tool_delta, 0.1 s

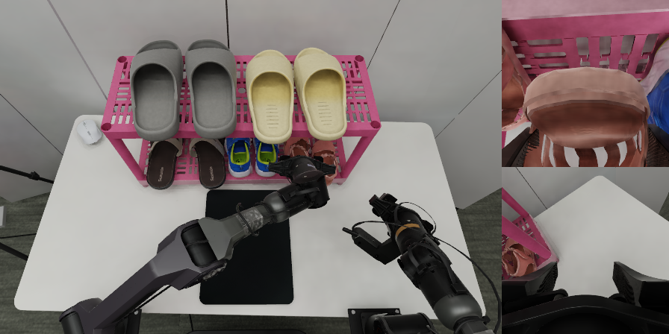R 349 690 253, 24 69 68, 81 24 -54, 71. L 136 742 408, 2 71 70, -100 -1 4, 58. Camera 866, 1 89 46, 100 -1 0

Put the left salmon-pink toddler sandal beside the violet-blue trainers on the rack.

R500500500500500500501 L506498507500500499461
